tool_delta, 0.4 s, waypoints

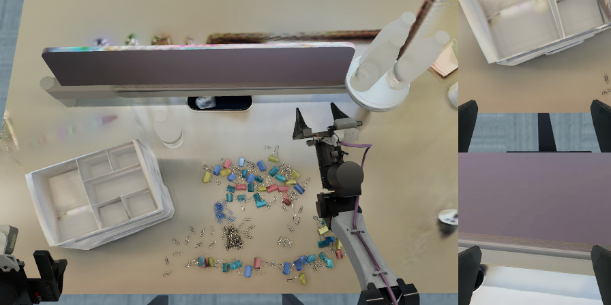R 223 756 300, -15 -14 98, 99 0 16, 86. L -352 643 -54, 1 76 65, 100 -1 0, 87. Camera 1002, 1 97 24, 100 -1 0

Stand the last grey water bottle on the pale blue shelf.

R428350495527494504501 L500500500500500500500
